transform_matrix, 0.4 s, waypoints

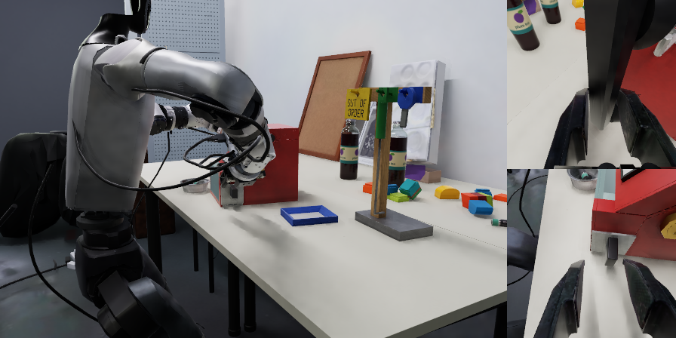R 215 -34 69, 6 85 -53, 100 -5 4, 36. L 383 212 113, 54 -75 -39, -81 -59 2, 24. Camera -95 -803 259, 42 89 -19, 91 -42 -1
right matrix: -0.001 0.998 0.065 0.215 0.531 -0.054 0.846 -0.034 0.847 0.035 -0.530 0.069; gripper: 0.036
left matrix: 0.245 -0.807 0.537 0.383 -0.302 -0.590 -0.749 0.212 0.921 0.022 -0.388 0.113; gripper: 0.024

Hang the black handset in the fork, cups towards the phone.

right matrix: 0.085 0.984 0.158 0.225 0.481 -0.179 0.858 -0.035 0.873 0.003 -0.488 0.059
left matrix: 0.222 -0.811 0.541 0.384 -0.282 -0.584 -0.761 0.211 0.933 0.016 -0.358 0.122; gripper: 0.000
